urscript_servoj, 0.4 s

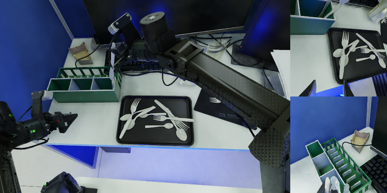R joints 44 118 113 -16 -21 1, 400 166 298, 36 86 -35, 88 -44 -18, 2. L joints 39 50 50 -70 50 30, 212 299 206, 62 -47 -63, -18 -87 47, 30. Camera -2 3 723, 49 11 -87, 7 -99 -9
servoj([0.7757, 2.0609, 1.9773, -0.2781, -0.3645, 0.0210]) # right
rq_move(249) # right
servoj([0.6884, 0.8659, 0.8683, -1.2193, 0.8782, 0.5196]) # left
rq_move(167) # left

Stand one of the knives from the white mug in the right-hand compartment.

servoj([0.8114, 2.2295, 2.1734, -0.2915, -0.3363, 0.0373]) # right
rq_move(255) # right
rq_move(169) # left
